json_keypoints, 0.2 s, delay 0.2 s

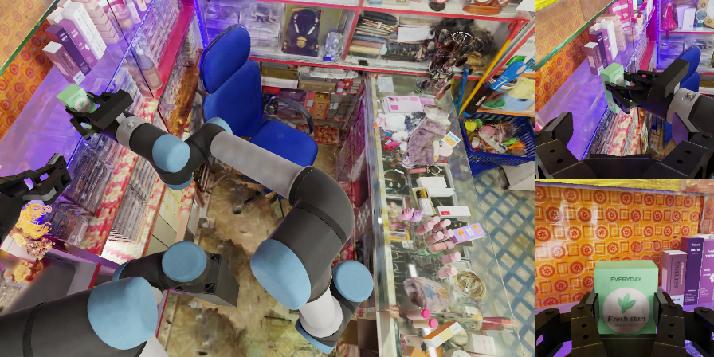R 283 493 602, 41 91 -1, 91 -41 0, 42. L 46 396 743, 86 28 -43, 26 -96 -11, 85. Camera -135 6 1122, 46 3 -89, 11 -99 2
{"right": {"points": [233.7, 383.4, 602.3, 254.4, 505.6, 601.7, 311.1, 480.2, 601.5]}, "left": {"points": [-56.9, 361.9, 795.5, 59.4, 345.4, 737.5, 32.2, 446.0, 749.3]}}

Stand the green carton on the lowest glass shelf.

{"right": {"points": [286.6, 430.2, 603.2, 314.7, 549.1, 602.6, 356.8, 530.2, 602.4]}, "left": {"points": [-57.0, 361.8, 795.7, 59.3, 345.3, 737.8, 32.1, 446.0, 749.6]}}
